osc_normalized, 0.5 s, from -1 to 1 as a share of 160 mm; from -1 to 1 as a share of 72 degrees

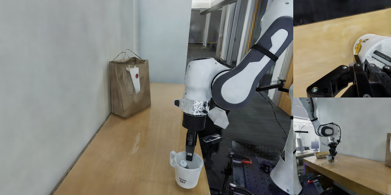R 371 139 94, -2 13 -99, -4 99 13, 7. Camera 326 703 529, 33 -87 -36, -93 -36 2

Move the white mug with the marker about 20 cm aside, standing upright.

[0.001, -0.006, 0.006, 0.000, 0.000, 0.000, 1.00]
